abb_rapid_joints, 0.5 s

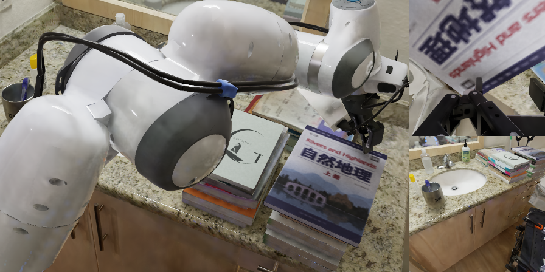R joints -62 33 7 -84 -20 132 30, 668 397 164, 33 -1 -94, -21 97 -9, 60. Camera 210 -266 813, 13 72 -68, 99 -10 8
MoveAbsJ [-61.9,32.9,6.8,-84.1,-19.5,132.0,29.8], vmax, fine, tool0;
g_MoveTo 59.6;

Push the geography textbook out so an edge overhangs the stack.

MoveAbsJ [-61.9,33.3,6.9,-83.1,-19.6,131.9,29.7], vmax, fine, tool0;
g_MoveTo 60.2;
